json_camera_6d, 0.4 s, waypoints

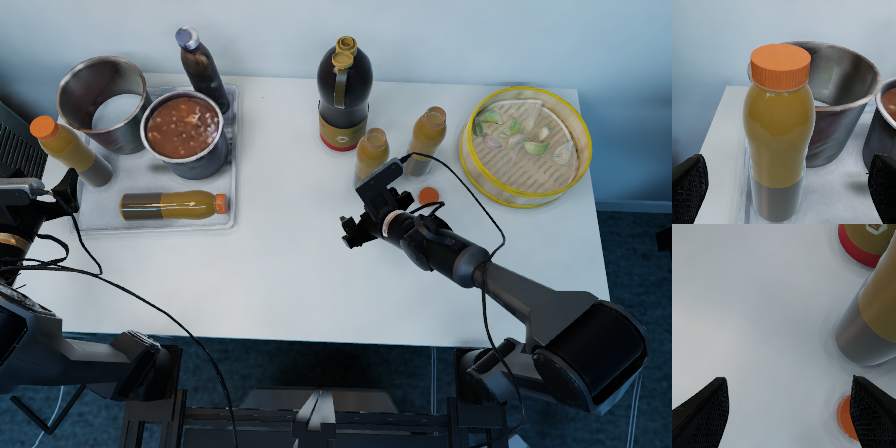R 46 -25 841, -39 -23 89, 80 -57 20, 68. L -504 -83 773, 1 -80 60, 100 0 -1, 88. Camera 895, 1 -32 -95
{"right": {"position": [0.046, -0.025, 0.841], "rotation": [-0.465, -0.789, -0.401, 0.796, -0.571, 0.201], "gripper": 0.068}, "left": {"position": [-0.504, -0.083, 0.773], "rotation": [-0.012, -0.599, -0.801, 1.000, -0.001, -0.015], "gripper": 0.088}}

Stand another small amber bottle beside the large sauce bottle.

{"right": {"position": [0.046, -0.025, 0.841], "rotation": [-0.464, -0.790, -0.401, 0.796, -0.571, 0.202], "gripper": 0.068}, "left": {"position": [-0.510, -0.127, 0.887], "rotation": [-0.010, -0.610, -0.792, 1.000, -0.017, 0.000], "gripper": 0.087}}
